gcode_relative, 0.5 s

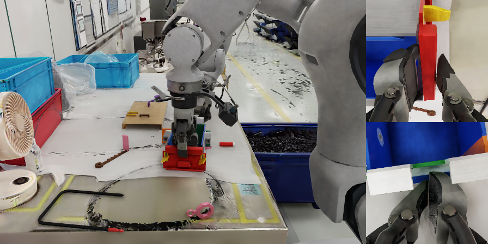R 406 -37 28, 22 67 -71, 95 -31 0, 0. L 433 125 57, 0 -1 -100, 14 99 -1, 14. Camera 447 791 400, -2 -93 -38, -100 2 0

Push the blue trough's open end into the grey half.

T1 G91 G1 X-0.9 Y-25.6 Z35.4 A5.0 B5.5 C1.5 S0.0
T2 G91 G1 X-0.5 Y-0.2 Z0.1 A0.2 B0.0 C0.0 S26.1
